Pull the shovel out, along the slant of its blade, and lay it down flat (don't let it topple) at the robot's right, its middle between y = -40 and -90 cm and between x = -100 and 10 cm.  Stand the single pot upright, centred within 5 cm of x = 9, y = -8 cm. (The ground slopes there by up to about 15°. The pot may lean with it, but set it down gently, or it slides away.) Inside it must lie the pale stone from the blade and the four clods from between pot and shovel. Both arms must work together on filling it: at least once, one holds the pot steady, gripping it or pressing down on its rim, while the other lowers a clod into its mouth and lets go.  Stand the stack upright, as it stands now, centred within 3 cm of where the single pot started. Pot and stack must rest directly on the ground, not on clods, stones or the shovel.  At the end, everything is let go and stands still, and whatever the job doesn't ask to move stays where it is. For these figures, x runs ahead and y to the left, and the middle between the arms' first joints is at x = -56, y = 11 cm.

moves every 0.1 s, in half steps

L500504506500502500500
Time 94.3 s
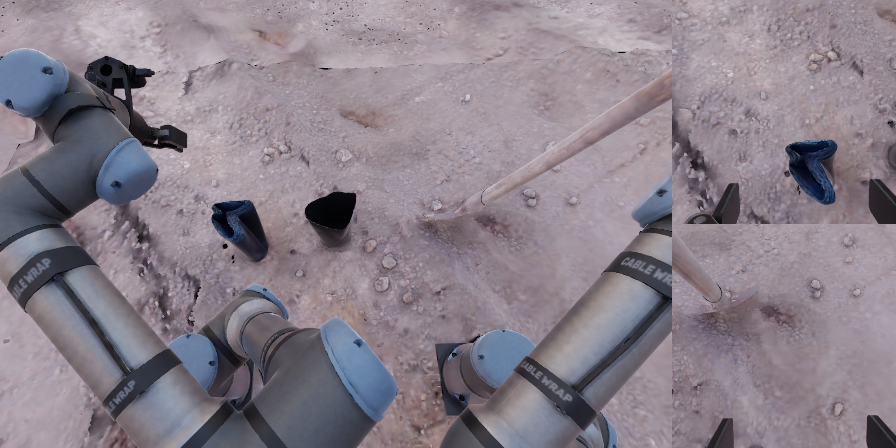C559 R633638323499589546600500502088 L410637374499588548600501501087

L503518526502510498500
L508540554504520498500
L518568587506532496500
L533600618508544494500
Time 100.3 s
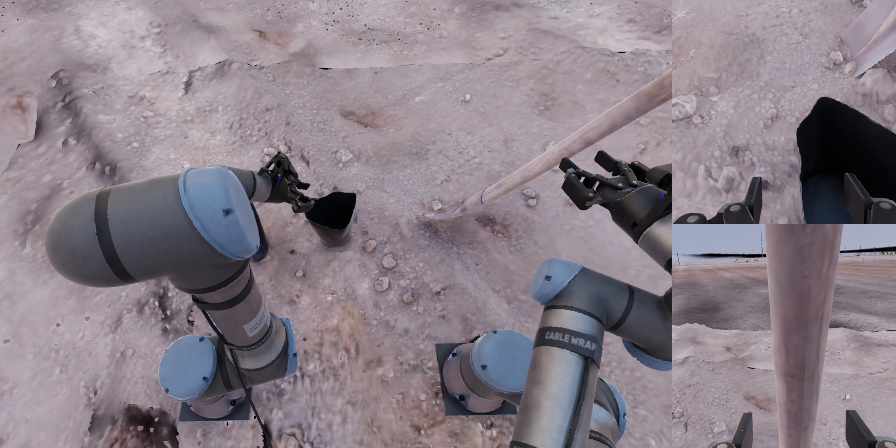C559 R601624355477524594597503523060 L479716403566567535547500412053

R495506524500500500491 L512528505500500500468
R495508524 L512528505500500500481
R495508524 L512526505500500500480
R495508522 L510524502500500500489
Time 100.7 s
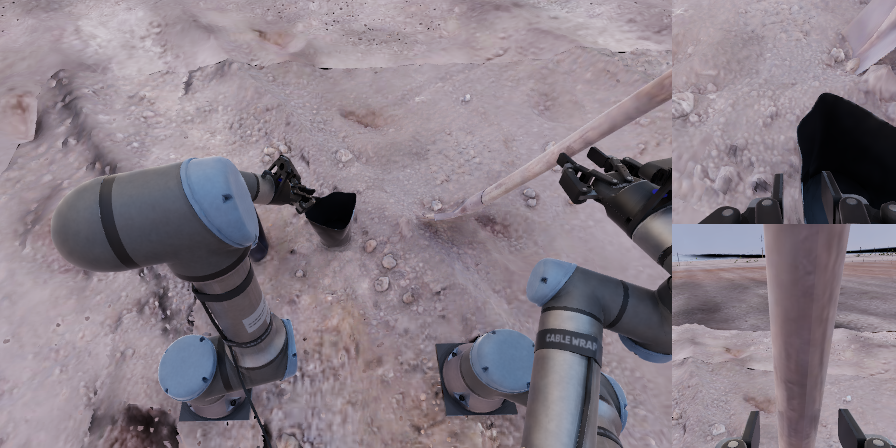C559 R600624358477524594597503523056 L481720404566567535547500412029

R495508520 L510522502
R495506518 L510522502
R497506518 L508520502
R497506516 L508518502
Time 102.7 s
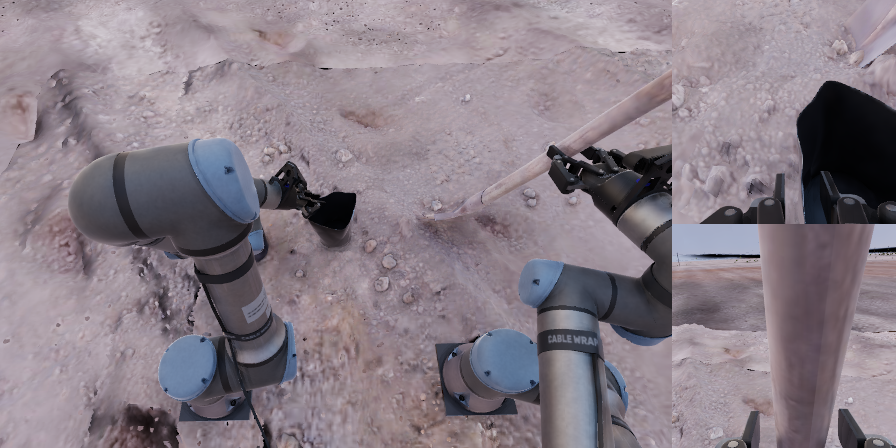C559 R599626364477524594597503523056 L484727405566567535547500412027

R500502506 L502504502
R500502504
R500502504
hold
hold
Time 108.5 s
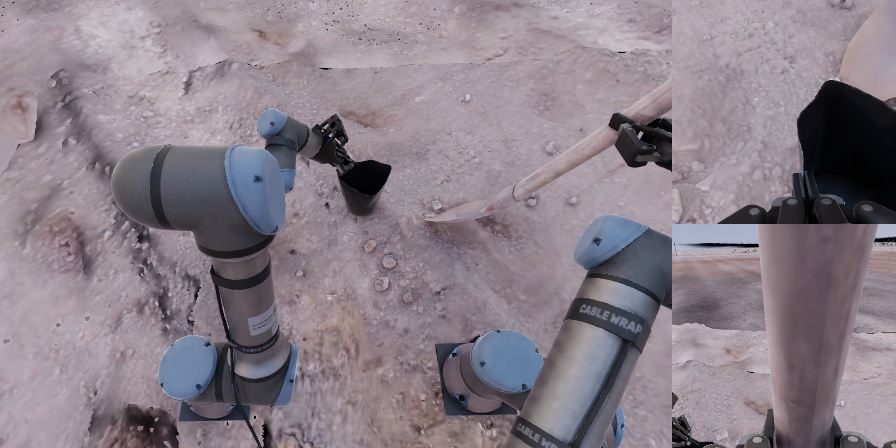C559 R604598352478528593597502522034 L510715427566573519527501404004

R505462476 L531500525500508502495
R507460474 L535500528500508502495
R507458472 L537500530498508504495
R507456472 L537502530498508504495
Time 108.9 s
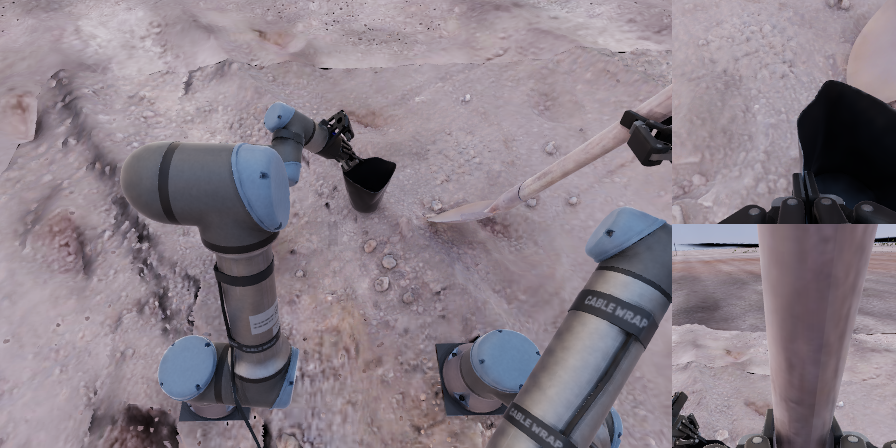C559 R605594349478528593597502522034 L514715431566573516523501403004

R505462476 L531502523498508502495
R505460476 L531502523498508502495
R505460476 L531502523500508502495
R509458474502502498490 L533502525500508502495
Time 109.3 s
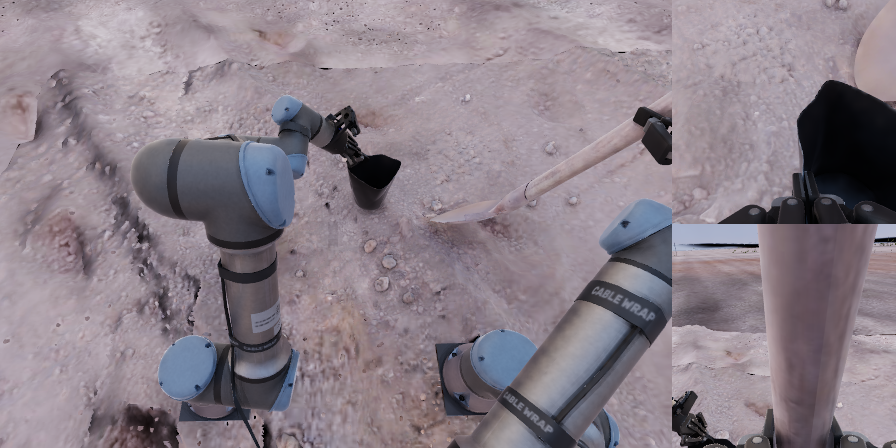C559 R606591347478528593597502522034 L518715434566574514520500402004

R511456474502504498490 L535502528500508504495
R513454473502506496490 L535502530500508504495
R515454475502508496490 L537502530498508504495
R517454475502510494490 L537500530498508504495
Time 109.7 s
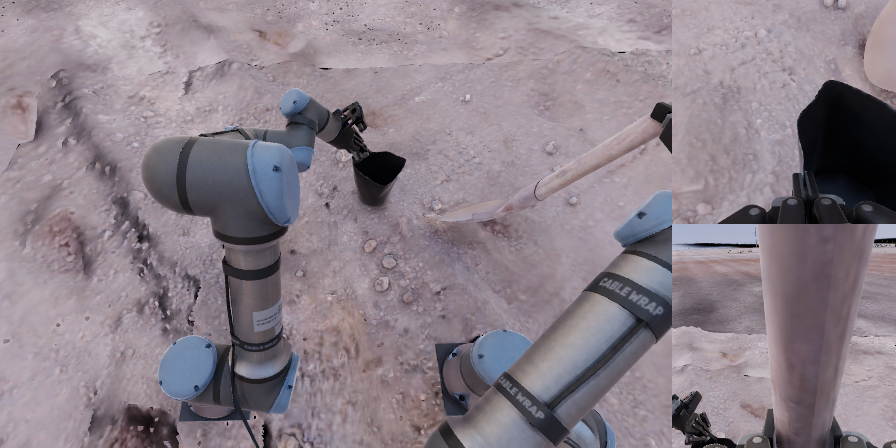C559 R608586344481528594598501520034 L522715437565575512517500401004

R521456475502512494490 L537500530498508504495
R523456477500512494490 L537500528498510502495
R525458477500514492490 L537502528500510502495
R527460477500516492490 L537502528500510502495
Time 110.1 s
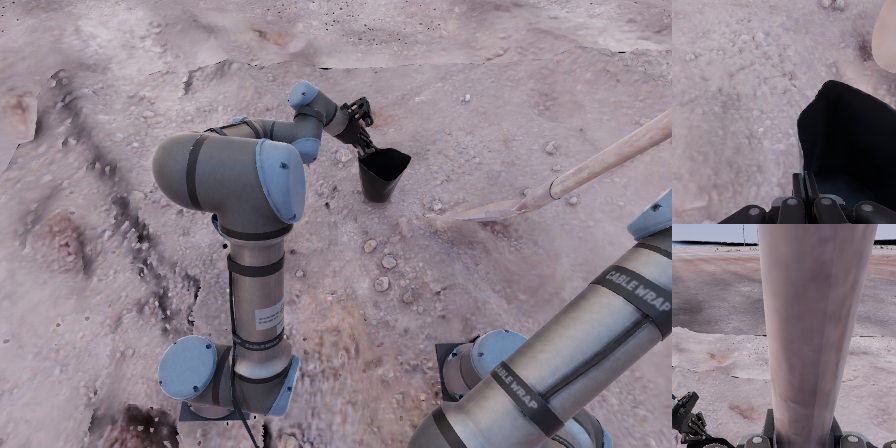C559 R611582341486529595599499515034 L527715441565576509513500401004

R531462479500516490490 L539502530500510504495
R533464479500518490490 L539502530498508504495
R535464480500518490490 L539502530498508504495
R537468482501520488490 L539502528498508504495
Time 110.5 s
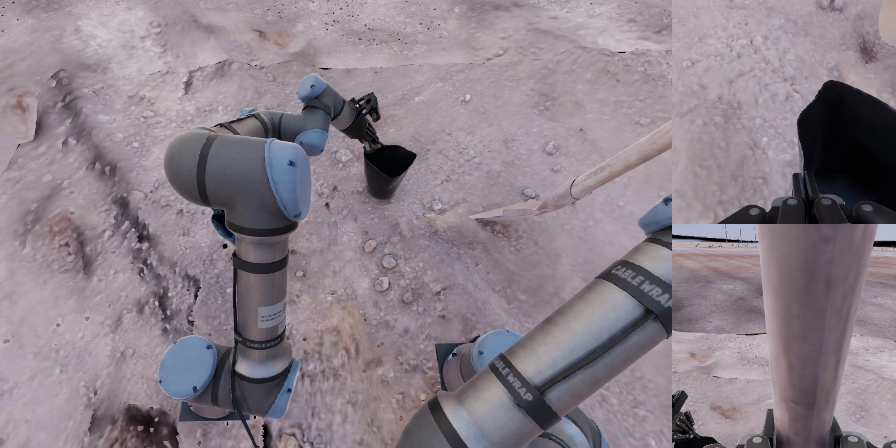C559 R615578339494530595600496507034 L531715445564577506510500400004

R539470482499520488490 L537502528498508504495
R541472484499520488490 L537502528500510502495
R541472484497520486490 L537502528500510502495
R543476484497520486490 L537502528500510502495
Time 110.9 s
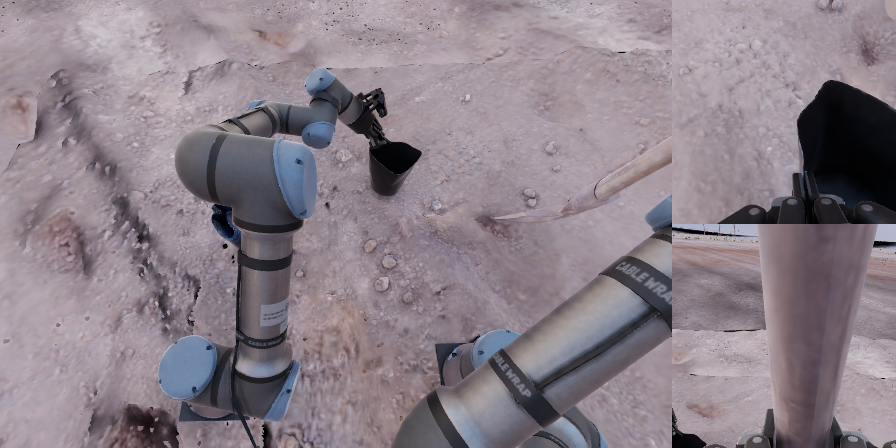C559 R621576338504531595600491499034 L536715448563578503506500400004

R545480484495520486490 L539502528498510504495
R545484484493520486490 L539502528498508504495
R545486486493520484490 L539502530498508504495
R545490486491518484490 L537502530498508504495
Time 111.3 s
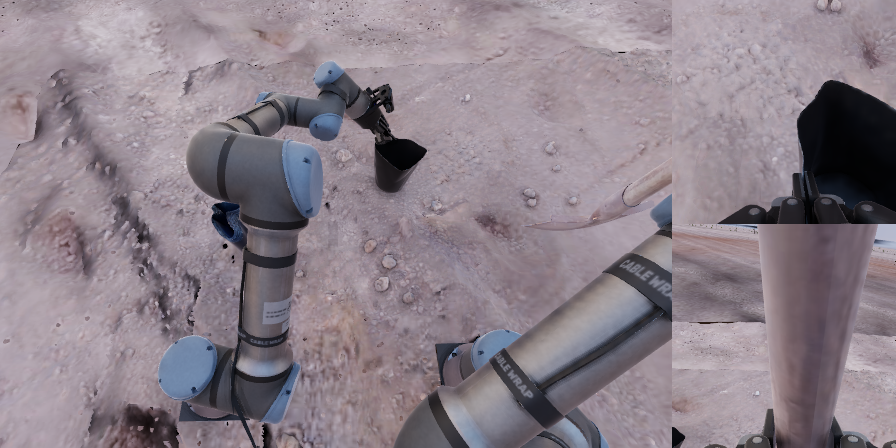C559 R627575336514534593599486491034 L541715452562579501502499400004

R545492486489518483490 L537502530500510502495
R545496486487516483490 L537504528500510502495
R545498488485514483490 L537504528500510502495
R541500488483514483490 L535506526500508504495
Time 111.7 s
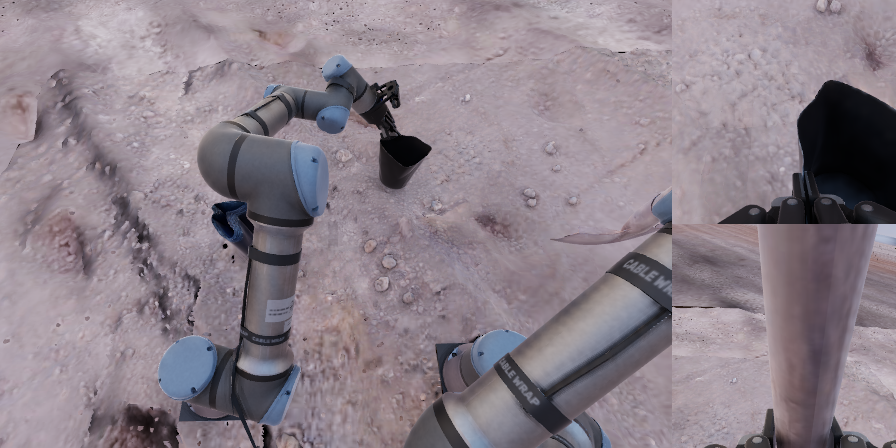C559 R633575335522538590597479485034 L545715455561579498498499400004

R539502488483512483490 L533508523498508504495
R535504490481512485490 L529512521498506504495
R531504489481510485490 L527514519498506502495
R528506491479508485490 L523518515
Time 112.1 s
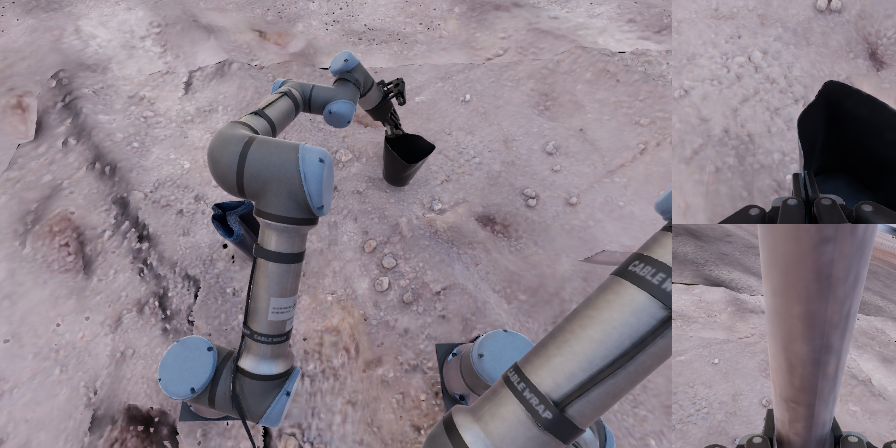C559 R638577334529544585594472482034 L549717458560580496496498400004

R524504491477506485490 L519520513
R522504491475506485490 L516522511500504502495
R520504491475504485490 L512522509
R518504491473504485490 L508522506
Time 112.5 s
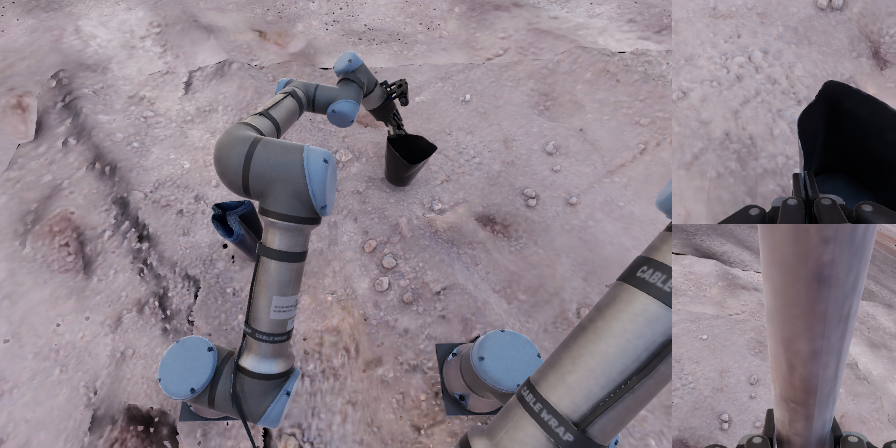C559 R641579333534551579592465483034 L551719459560580495494498400004

R516504491473502487490 L506520504
R514502491471500487490 L504520502
R512502491471500487490 L504518502
R512502493470498489490 L502516502
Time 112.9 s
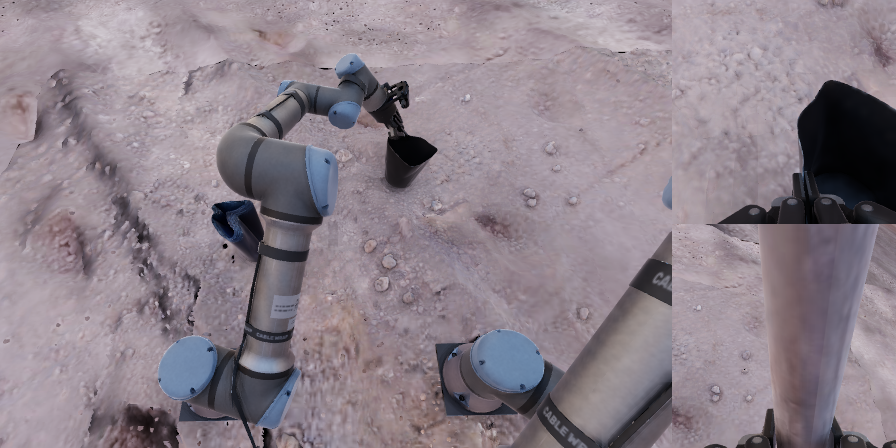C559 R643580332537559572590458488034 L551721460559580495494498400004

R510500492470498489490 L502516500
R510500492470498489490 L502514500
R508500492470498489490 L502514500
R508500492472496491490 L500514498
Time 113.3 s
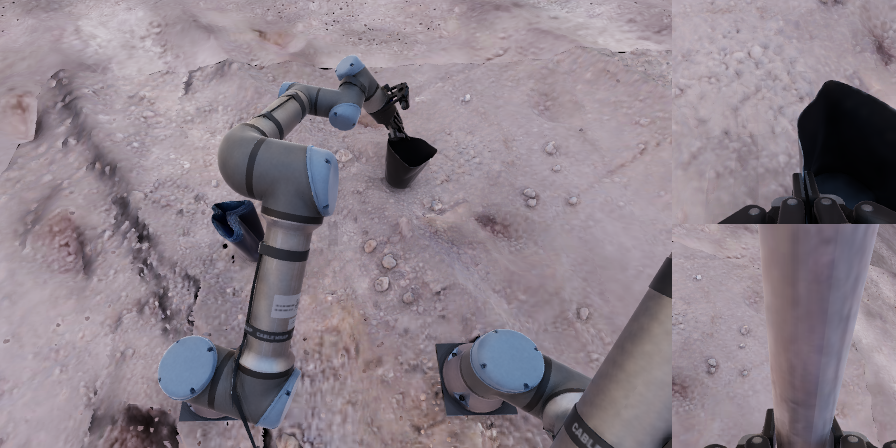C559 R644581332539566564588453494034 L551723460559580495494499400004

R506500492472496491490 L500514498
R506498492472496493490 L500514498
R506498492474496493490 L500512498
R506498492476496493490 L500512498
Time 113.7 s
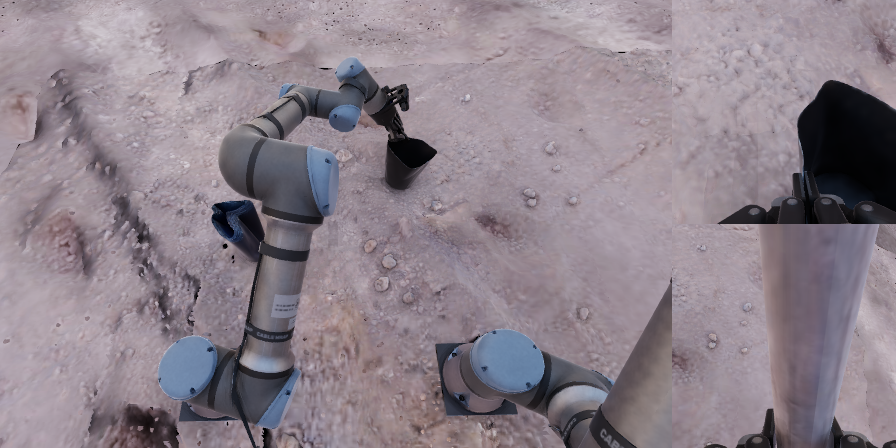C559 R645582331540572556587450502034 L552724460559580495494499400004

R506498492478496493490 L500512498
R504496494482496495490 L500510498
R504496494484498495490 L500510498
R502496494486498497490 L500510498
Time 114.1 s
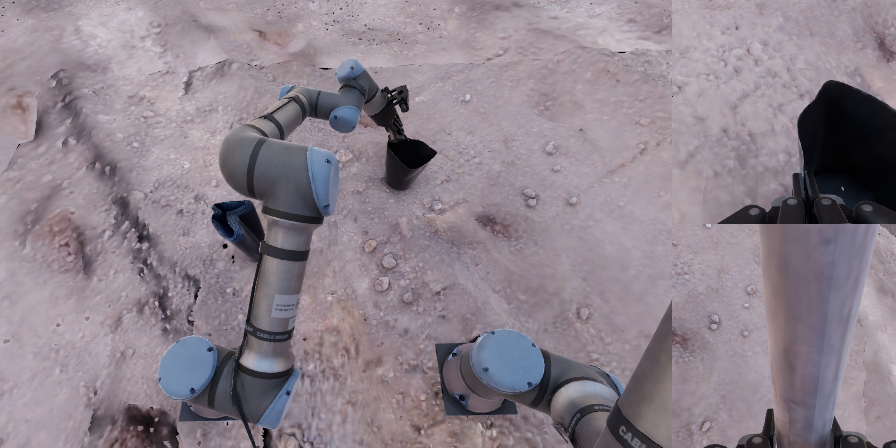C559 R646583331541576550586449507034 L552725460559580495494499400004

R502496494490498498490 L500508498
R502498494490498498490 L498508498
R504498494490498498490 L498508498
R502496496492498498490 L498508498
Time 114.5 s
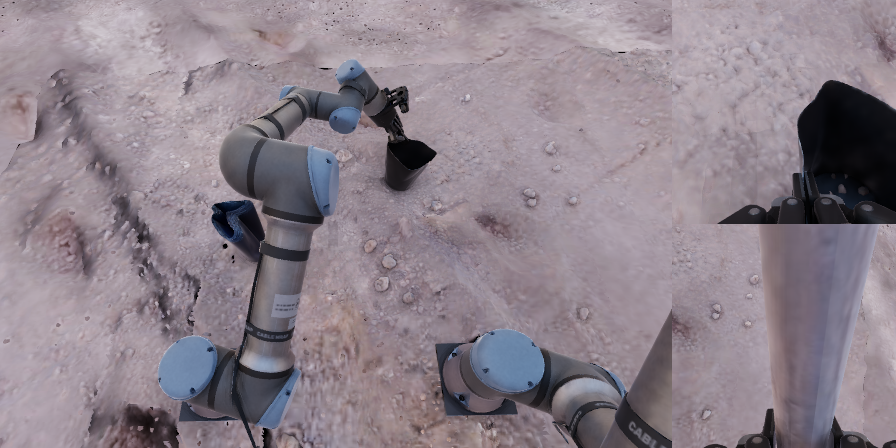C559 R646583331541578546585449511034 L552725460559580495494499400004

R504496496492498498490 L500508500
R504496496494498498490 L500510500
R502496496 L500508500
R504496496 L500508500
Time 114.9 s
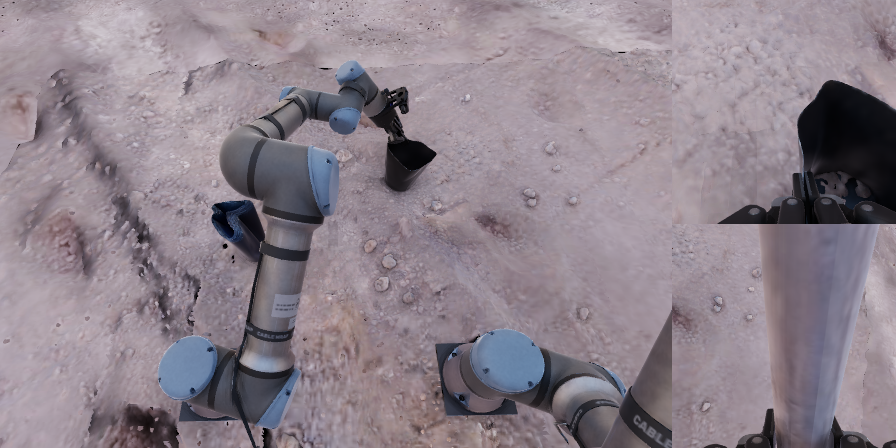C559 R647584331541580544585449513034 L552726460559580495494498400004

R504498494 L500510500
R504496496 L498508500
R502496496 L498508498
R500494498 L498506498
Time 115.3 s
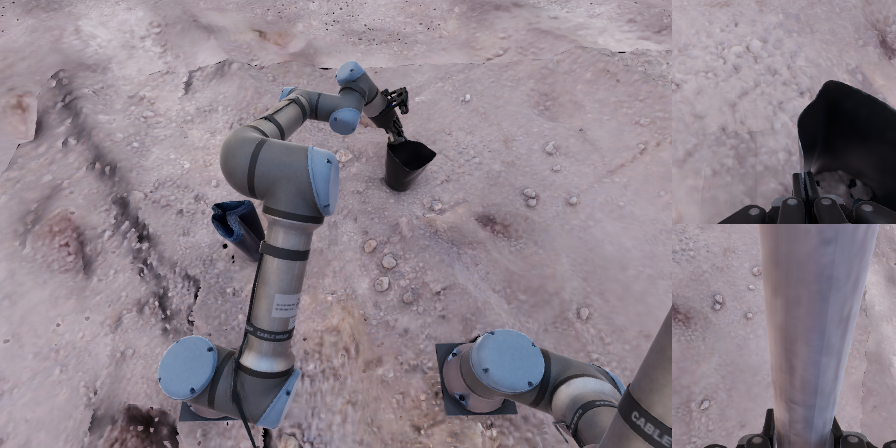C559 R647584330542580544585448514034 L552726460559580495494499400004

R500496498 L498506498
R500496498 L498506498
R500494498 L498504498
R500494498 L498504498
R500494498 L500504498
R500494498
R500494496
R500494498
R500494498
R498496498
R498496498
R502498502498500500490
R509502518494502502490
R522510541490504504490
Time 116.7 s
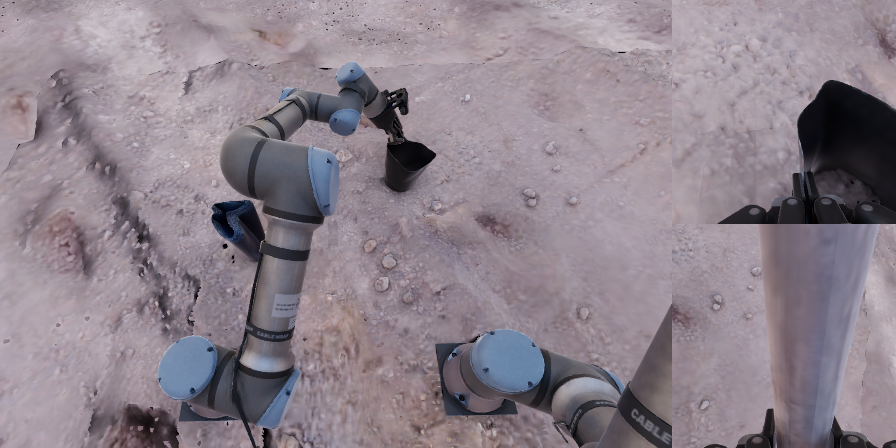C559 R648584331542580543585449514034 L552727460559580495494498400004

R539524572484506505490
R557540605478508509490
R576560634469512511490
R595584658463514514490
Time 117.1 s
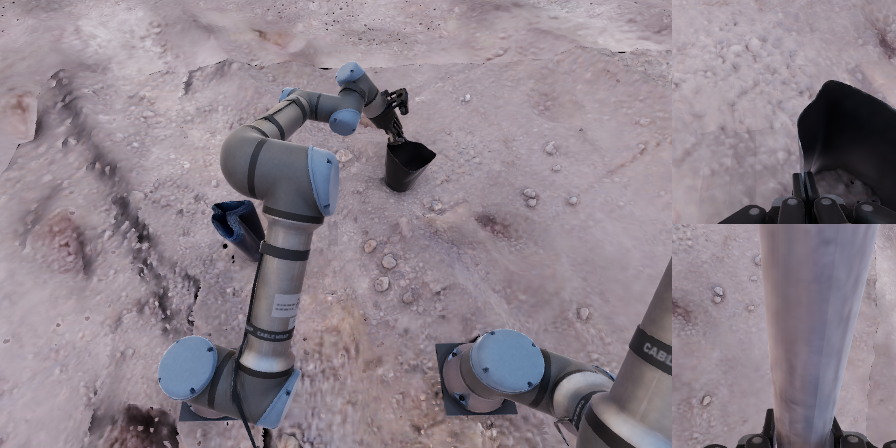C559 R654588343540585535587453515034 L552727460559580495494498400004

R612610679459516516490
R627642694453518518490
R601618651463514514490
R611644655461516516490
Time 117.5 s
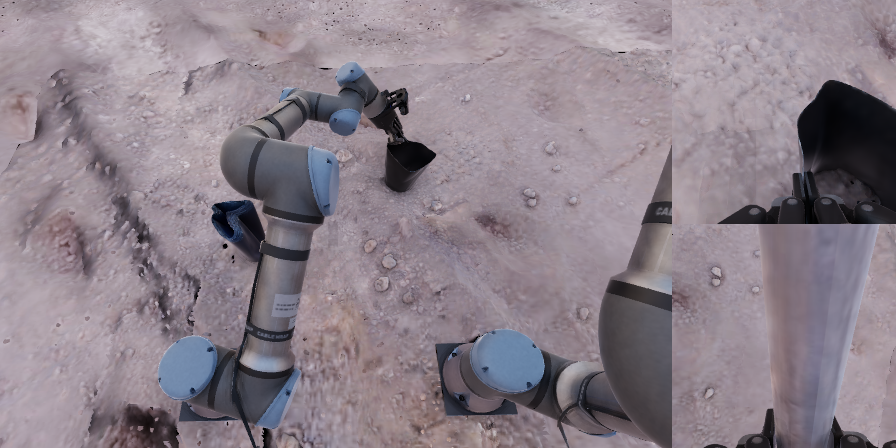C559 R668603365536592517591462517034 L552727460559580495494498400004

R619674657457516516490
R597644622465514512490
R610684631461516516490
R620722632457516518490
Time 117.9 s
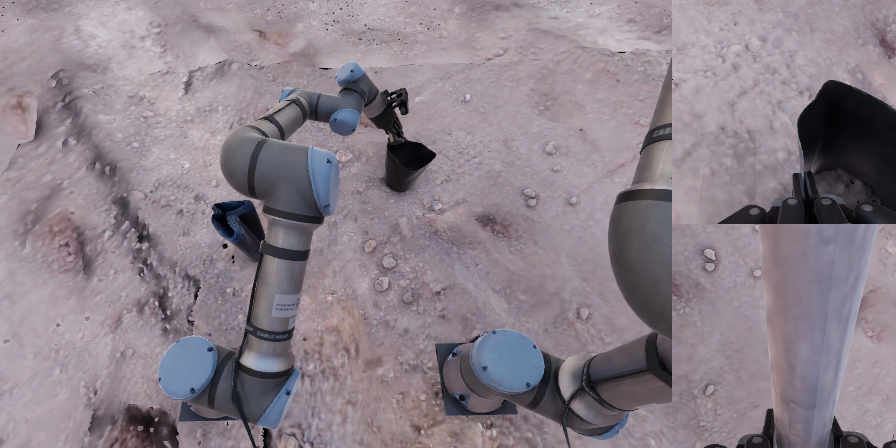C559 R681622382530595500594470517034 L552727460559580495494498400004

R596684602465514514490
R608726601459514516490
R612760595455516518490
R589712570465512514490
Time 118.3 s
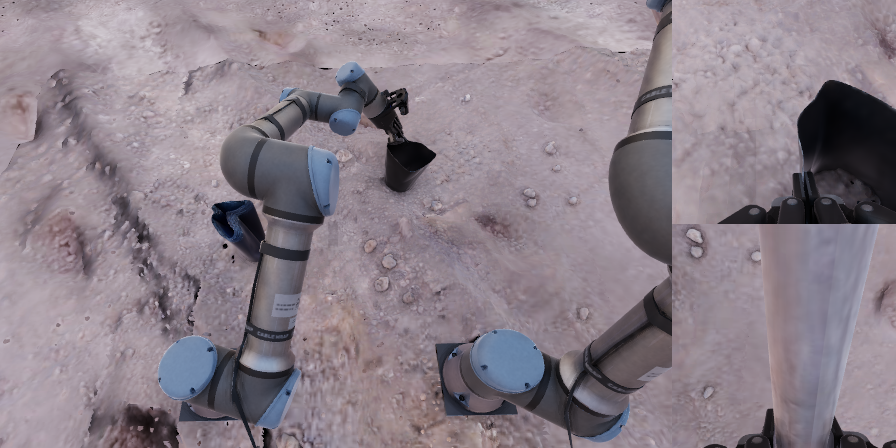C559 R694649395523596482597480515034 L552727460559580495494498400004

R593750564461514516490
R566684541471510511490
R570724535467512513490
R573758525463512514490
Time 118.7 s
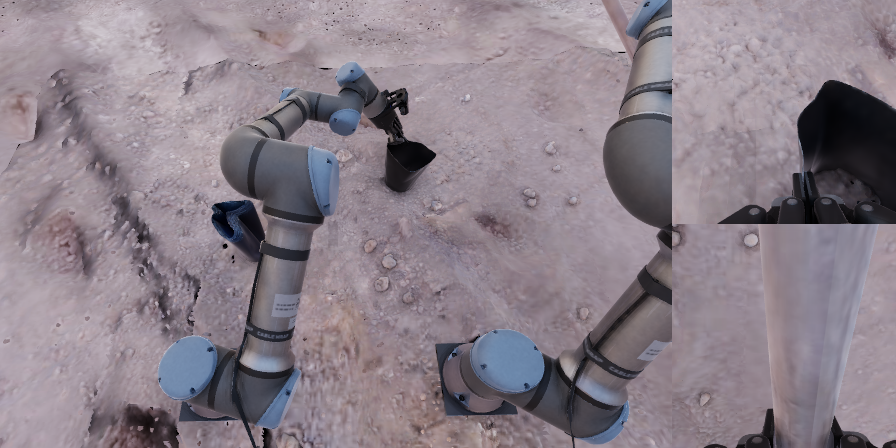C559 R704676402516593468598487512034 L552727460559580495494498400004

R557712517469510513490
R558740507465512514490
R552750494465512514490
R540698492473510511490
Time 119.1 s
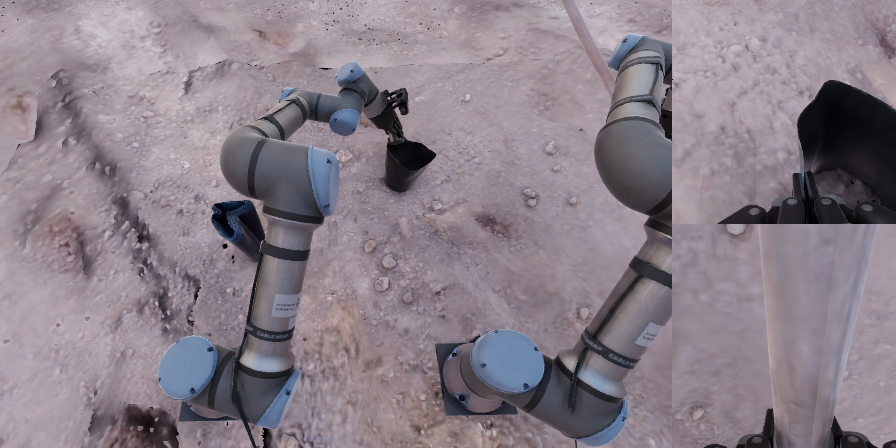C559 R711705404509588454599495509034 L552727460559580495494498400004

R535708482471508513490
R529700473473508511490
R525694469473508511490
R520674467475506511490
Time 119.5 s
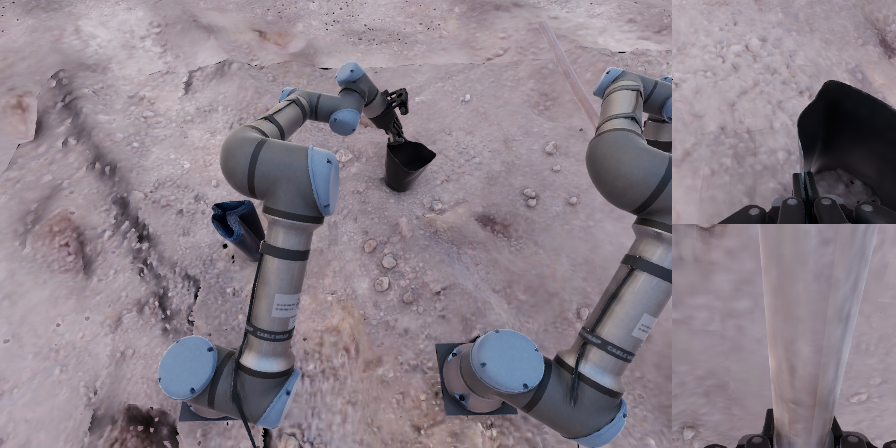C559 R715730402503583445600500506034 L552727460559580495494498400004

R513632473482506507490
R507584480488504505490
R505546486492502504490
R502522492
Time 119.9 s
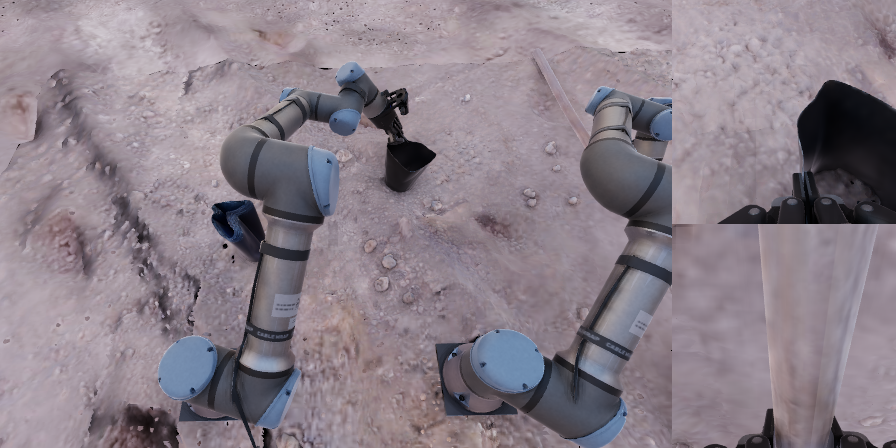C559 R716743399500580440600503504034 L552727460559580495494498400004

R500508494
R500502496
hold
R500496498
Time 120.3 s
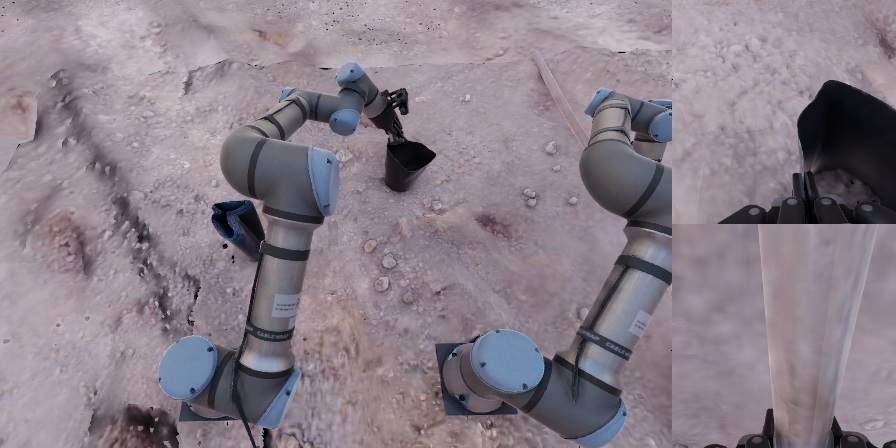C559 R716744399499579439600504504034 L552727460559580495494498400004

R500496498
R500496498
R500496496
R500496496
R500496496
R500496498
R498496498
R498506498
R500514500
R500520500
R500526498
R498526498
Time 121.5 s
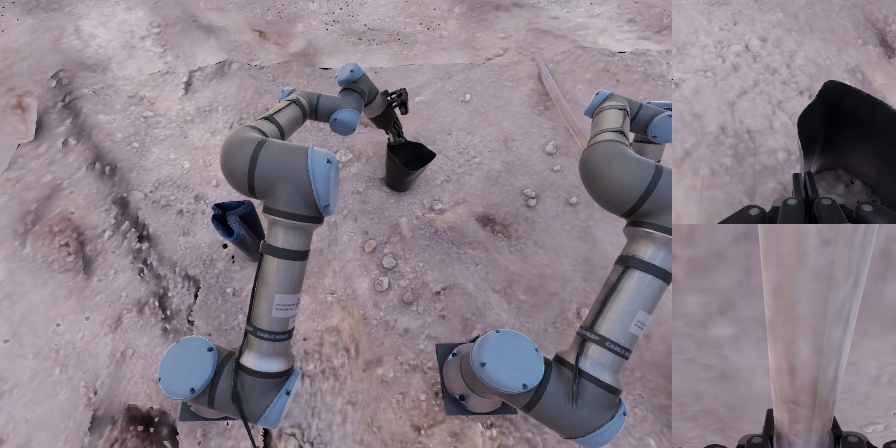C559 R716746399499579439600504504034 L552727460559580495494498400004

R498526498
R498524498
R498522498
R498520498
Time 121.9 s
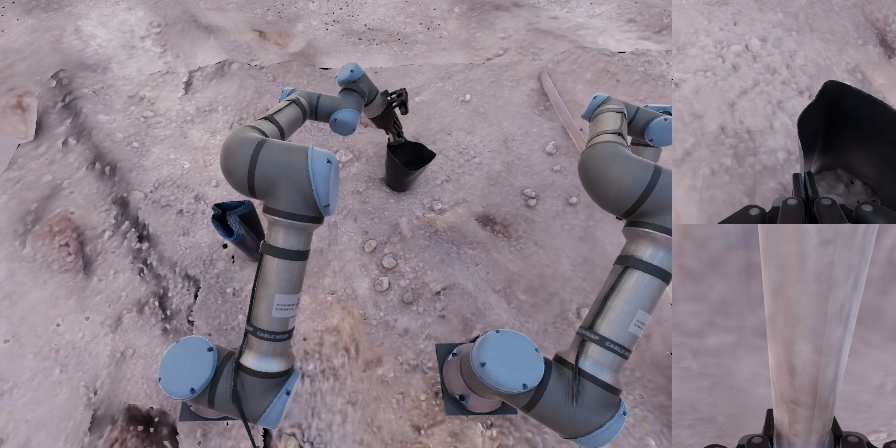C559 R716749399499579439600504504034 L552727460559580495494498400004

R500518498
R500518498
R500516500
R500514498
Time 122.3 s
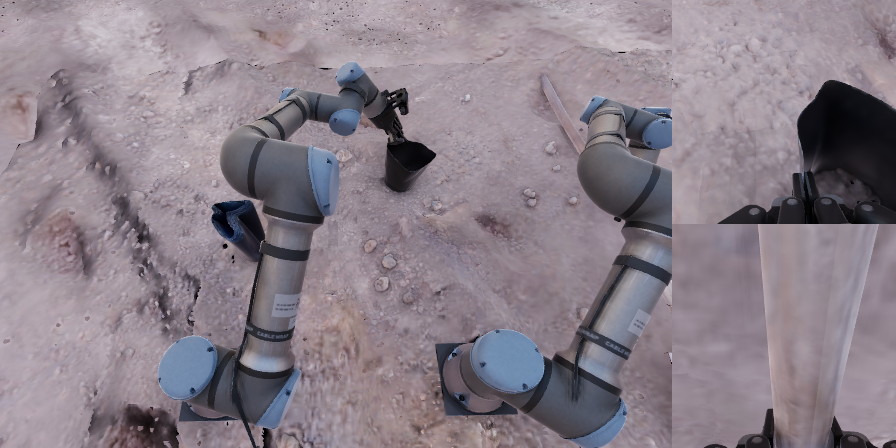C559 R716751399499579439600504504034 L552727460559580495494498400004

R498512498
R498510498
R498510498
R498510498
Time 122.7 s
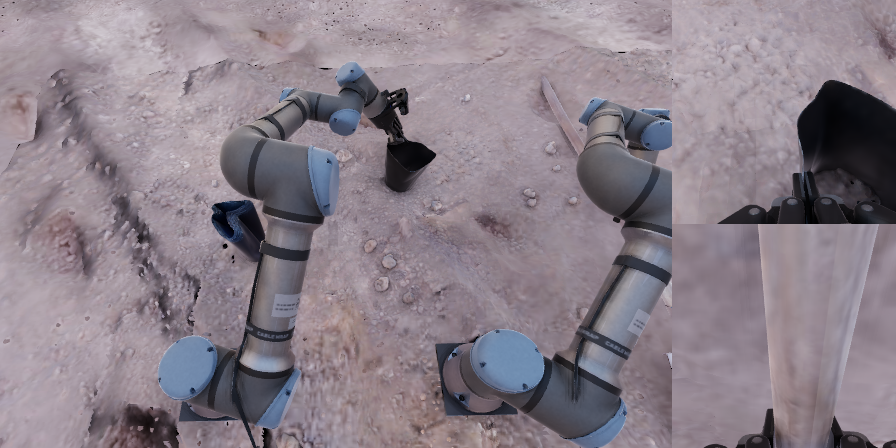C559 R716752399499579439600504504034 L552727460559580495494498400004

R498510500
R498510500
R500510500
R500510500
